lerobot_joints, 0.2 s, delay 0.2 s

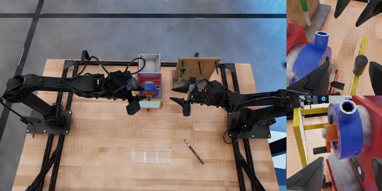R joints -17 67 21 30 -2 0, 97 -111 181, 24 93 -26, 97 -25 -1, 40. L joints 6 83 67 -19 -8 -7, 66 28 245, 22 -78 -58, -96 -28 0, 34. Camera -308 19 1022, 43 1 -91, 2 -100 0
{"right_j1.pos": -16.8, "right_j2.pos": 66.5, "right_j3.pos": 21.3, "right_j4.pos": 30.1, "right_j5.pos": -2.3, "right_j6.pos": 0.5, "right_grip.pos": 50, "left_j1.pos": 6.3, "left_j2.pos": 83.0, "left_j3.pos": 67.1, "left_j4.pos": -19.3, "left_j5.pos": -8.3, "left_j6.pos": -6.6, "left_grip.pos": 43}

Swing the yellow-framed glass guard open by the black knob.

{"right_j1.pos": -16.8, "right_j2.pos": 66.5, "right_j3.pos": 21.2, "right_j4.pos": 30.1, "right_j5.pos": -2.3, "right_j6.pos": 0.5, "right_grip.pos": 50, "left_j1.pos": 5.5, "left_j2.pos": 85.7, "left_j3.pos": 66.4, "left_j4.pos": -16.2, "left_j5.pos": -8.9, "left_j6.pos": -7.0, "left_grip.pos": 42}
